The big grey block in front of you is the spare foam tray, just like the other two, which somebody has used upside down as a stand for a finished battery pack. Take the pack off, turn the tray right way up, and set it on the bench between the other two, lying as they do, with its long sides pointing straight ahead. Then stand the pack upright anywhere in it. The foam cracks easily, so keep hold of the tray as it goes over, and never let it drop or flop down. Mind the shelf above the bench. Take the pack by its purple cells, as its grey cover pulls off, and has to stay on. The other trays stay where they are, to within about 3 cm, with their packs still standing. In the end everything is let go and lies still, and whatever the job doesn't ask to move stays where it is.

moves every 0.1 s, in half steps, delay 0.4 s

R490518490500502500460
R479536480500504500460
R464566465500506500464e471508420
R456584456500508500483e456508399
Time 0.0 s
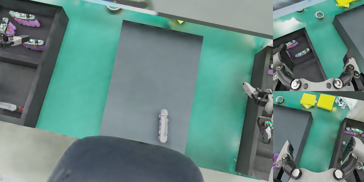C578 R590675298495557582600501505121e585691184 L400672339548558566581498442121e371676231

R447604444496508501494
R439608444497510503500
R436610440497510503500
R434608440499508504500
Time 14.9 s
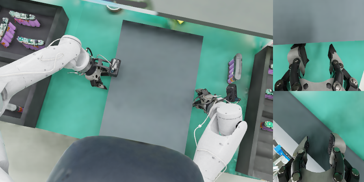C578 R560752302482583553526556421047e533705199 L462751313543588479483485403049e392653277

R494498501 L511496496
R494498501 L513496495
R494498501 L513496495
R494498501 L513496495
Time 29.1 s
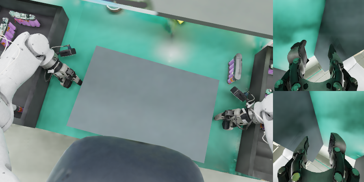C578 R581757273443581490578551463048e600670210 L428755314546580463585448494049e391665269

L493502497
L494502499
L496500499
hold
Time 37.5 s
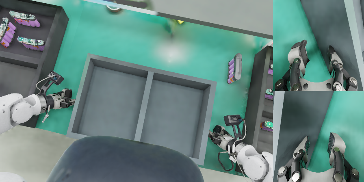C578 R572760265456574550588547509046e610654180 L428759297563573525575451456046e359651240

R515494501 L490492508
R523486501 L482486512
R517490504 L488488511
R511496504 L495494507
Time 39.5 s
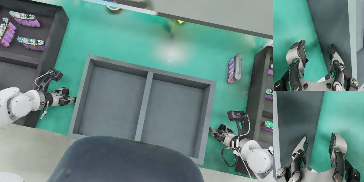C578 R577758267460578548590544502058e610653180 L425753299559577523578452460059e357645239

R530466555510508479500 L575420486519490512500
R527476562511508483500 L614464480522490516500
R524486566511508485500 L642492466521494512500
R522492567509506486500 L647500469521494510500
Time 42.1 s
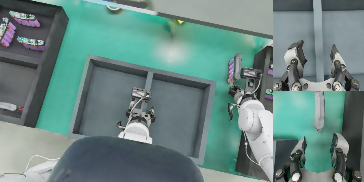C578 R602746314511571570599499485059e602671197 L503734285515578561598498479060e421701218

R499548533 L497550507
R502536526 L499534504e518498478
R502530520 L498522502e516498478
R501516512 L498510498
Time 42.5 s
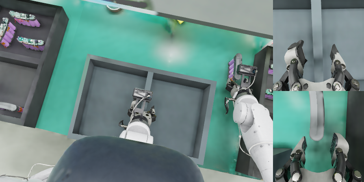C578 R603758321514571569598499481059e597677205 L503743287514578561598498480060e424701212

R499506504 L498504500
hold
hold
hold
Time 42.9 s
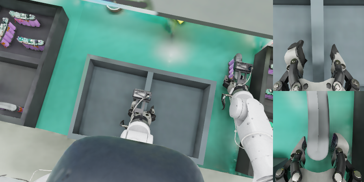C578 R604764325514571569598499481059e592680211 L503748288513578561598498481060e426701210

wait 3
R500500500500500500460 L500500500500500500460
R500500500500500500460 L500500500500500500460
R500500500500500500460 L500500500500500500460
R500500500500500500472 L500500500500500500472
R500500500500500500477 L498500500500500500476
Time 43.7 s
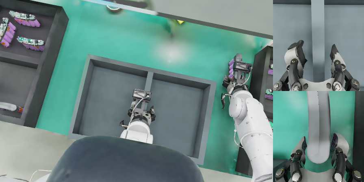C578 R604764326514571569598499481046e592681211 L503748288513578561598498481047e426701209

R500500500500500500477 L498500500500500500476
R500500500500500500477 L498500500500500500476
hold
hold
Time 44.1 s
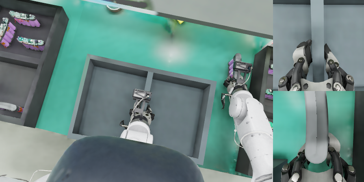C578 R604764326514571569598499481023e592680211 L503748288513578561598498481025e426701210

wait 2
R499476496 L502482508
R499452494 L503464514500504502490
R501414494 L511462534502520500490e499502516
R503388495 L519468549503534497490e488502529
R505372495 L514480556503536497490
R505368495 L515482560505540497490
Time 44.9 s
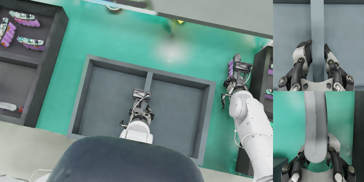C578 R603761324514572568598499481023e594678209 L503747288513580559598499480025e425701211

R495368487504494499490 L514482556505542497490
R485372479504490499490 L512486548504542499490
R464408457505476497490e530452440 L511488541504542499490
R446438438505462497490e526450429 L511488534505542497490
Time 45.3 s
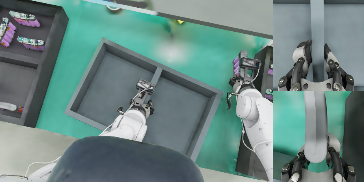C578 R602736321513573568598500482023e603669200 L506744297533580551586498448025e421701220

R434478420500456498490 L509490531503542497490
R433492418500454498490 L508490527504542499490
R433496418500454498490 L507490525503540497490
R433498416500454498490 L509490523502542498490
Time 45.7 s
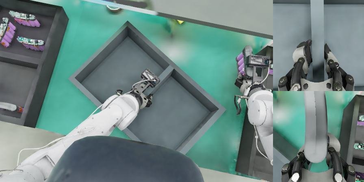C578 R593721313501571570600500499023e608660192 L508744302546579540567498426025e416700230

R431498419500454498490 L509492521502542498490
R429498419500454498490 L510490520503542497490
R428498419500454500490 L512492516503542497490
R428498419500454500490 L511494514502542498490
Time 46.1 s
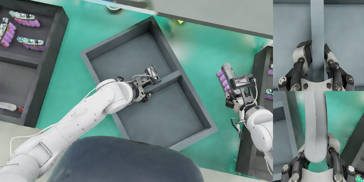C578 R577721296477571566594499534023e611648182 L508744304556580522540497408025e412696240

R437498427500460500490 L511492514502542498490
R441498435500464500490 L512492516502542498490
R460498457500476500490 L513490514502534498490
R472496475500486502490 L513490512502526498490e510458557
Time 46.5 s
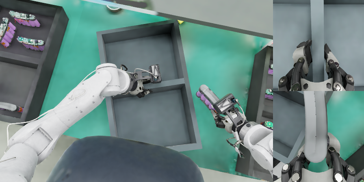C578 R561721278456571554577499564023e612639177 L509745306561579503508498400025e413691251

R488496490502494500490 L511498506502514498490e499464543
R493496497 L506508507
R498496500 L504512501
R498496500 L508506498
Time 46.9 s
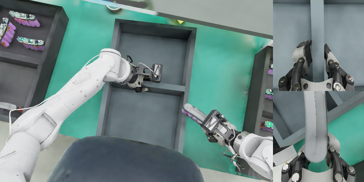C578 R553721268446572545563499577023e612636176 L509745308561578488483498402025e416686260

R498496502 L512500497e494478522
R498496502 L510500498e491474526
R498496502 L505500497
R498496502 L503500497
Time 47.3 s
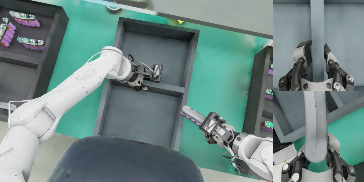C578 R552721268446572544563499578023e612636176 L509748309560579488482499402025e415681265

L503500497
L503500497
L503500497
L503500497
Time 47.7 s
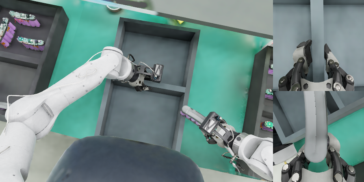C578 R552721268446572545563499578023e612636176 L510748309561579488481499402025e414679267

L503500497
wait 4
R478504503500498500490 L496494499498500500536
R454506506500494500490 L490486500498500500536
R421508511500490502490 L471464508500500500529
R403508517500490502490 L448448517502498500509e438464517
R391506517501488504490 L431438523502492500500e421456515
R391506517503488505490 L419440521501492504500
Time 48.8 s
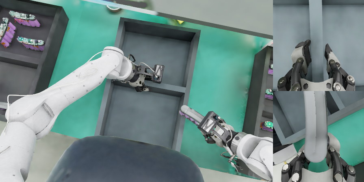C578 R548722268446572543562499579023e612640177 L510747308560578486480498402051e412678268

R391510515501488506490 L401444523500482502500
R390512513501488504490 L385442529502474500500
R397524516501490504490 L369450526500472502500
R403538515501490504490 L370450524500470502500
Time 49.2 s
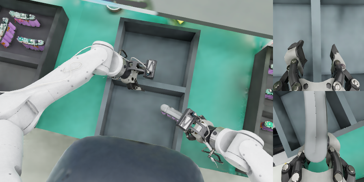C578 R530724271444572540556498583023e609656184 L498735310561579487482498402060e399672268

R424564510500492502490e445578528 L370450524500470502500
R444580506e448568515 L370450522500470502500
R465596499 L386456520502472502500
R477598497 L401462517500478502500
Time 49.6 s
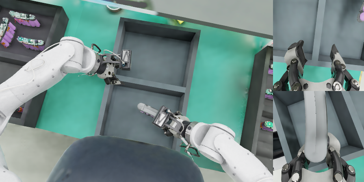C578 R511730274440572536550498587023e602672192 L476723315562578499502498400060e380664261

R485584495 L433476510500486500500
R487564495 L455484512500490502500
R489544496 L477494505500494502500
R493532495 L489496506
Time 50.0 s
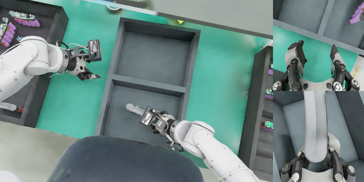C578 R504748276439571536549498587023e594683195 L454714318561578511520498402060e366653253

R495520495 L493498504
R495516495 L493498504
R495512495 L493498504
R495508495 L493498504
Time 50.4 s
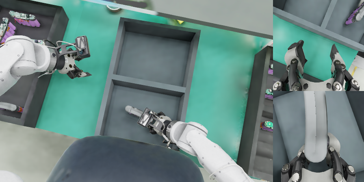C578 R503757276439571535549498587023e590687196 L449713318561578513523498403060e363649250

R494506493 L495498503
R494506493
R494506493
R494506493
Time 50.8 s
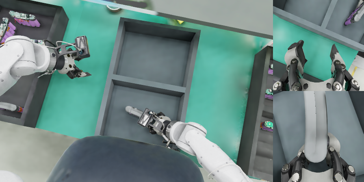C578 R503759276439571535549498587023e589687196 L449712319561578514524499403060e363649249

R496506493
R496506493
R497504495
R497504495
R499502496
R499502496
R499502496
R499502496
hold
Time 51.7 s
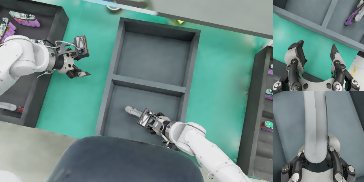C578 R502760276439571535549499587023e589687196 L448712319560579514524499403060e363649249

R501500496498500500538
R503496495498500500538
R517482494500500500530
R532468495502500500511
R547454492
R555444488
R565432488
R570426491
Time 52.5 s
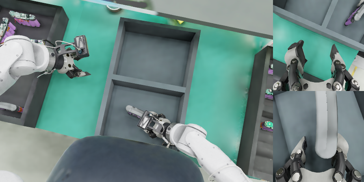C578 R503757272438571533547500588059e592685194 L448712319560579514524499403060e363649249

R574420494
R577416496
R579414497503502495500
R580412499505502495500
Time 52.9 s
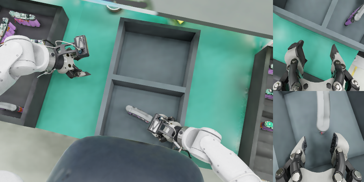C578 R514744268437571533547501588059e601674188 L448712319560579514524499403060e363649249

R571420499505502497500
R566430500
R547452502
R532468507
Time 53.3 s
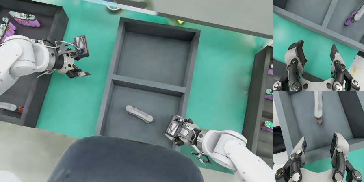C578 R527728265437571533547501588059e609658183 L448712319560579514524499403060e363649249

R516482507
R508488509
R504492509
R504492509
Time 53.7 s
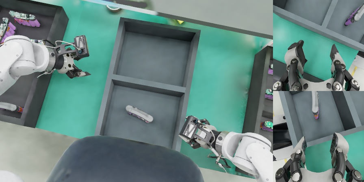C578 R535719264438571533548501588059e612645179 L448712319560579514524499403060e363649249

R504492509
R504492509
R504494507
R503498503
hold
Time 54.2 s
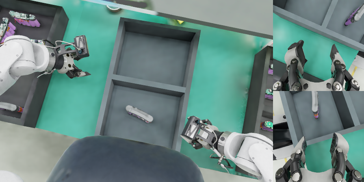C578 R536718264438571534548500588059e612643178 L448712319560579514524499403060e363649249

hold
hold
hold
hold
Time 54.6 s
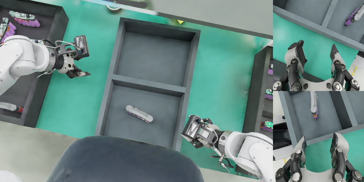C578 R536717265439571534548499588059e612643178 L448712319560579514524499403060e363649249

hold
hold
hold
hold
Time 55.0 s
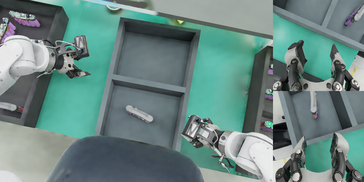C578 R536717265439571534548499588059e612643178 L448712319560579514524499403060e363649249

hold
hold
hold
hold
